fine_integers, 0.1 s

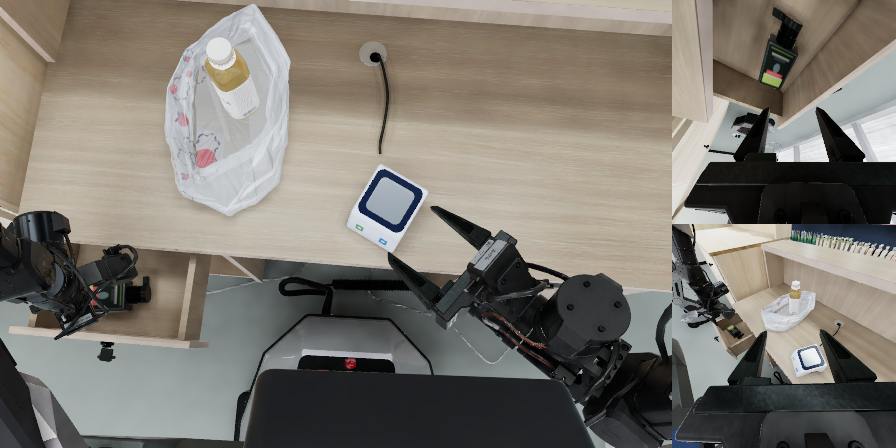R 269 -64 302, 65 73 -23, 75 -67 0, 68. L 207 448 22, -10 23 -97, -87 -50 -3, 60. Camera 156 26 837, 23 1 -97, 2 -100 0
26916,-6384,30204,-19440,-8723,-15390,6797,20698,44815,2178,-25782,14852,3020,6023

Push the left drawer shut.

26929,-6392,30198,-19437,-8720,-15384,6782,17170,44339,1927,-28086,11036,3134,4336
